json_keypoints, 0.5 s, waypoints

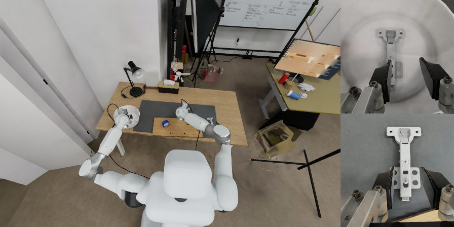R 776 -54 59, 62 -18 -77, -23 -97 4, 34. L 626 462 107, 62 15 -77, 37 -92 12, 34. Camera -124 51 1162, 62 3 -79, 7 -100 2
{"right": {"points": [701.8, -32.3, 151.3, 781.9, -27.3, 58.1, 769.7, -79.8, 60.5]}, "left": {"points": [551.7, 444.2, 200.3, 635.7, 437.1, 110.7, 615.5, 486.8, 104.1]}}

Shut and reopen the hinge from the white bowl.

{"right": {"points": [701.7, -32.4, 151.2, 781.7, -27.9, 58.0, 769.5, -80.3, 60.5]}, "left": {"points": [568.6, 457.1, 197.3, 635.7, 450.5, 94.5, 616.2, 500.6, 92.6]}}
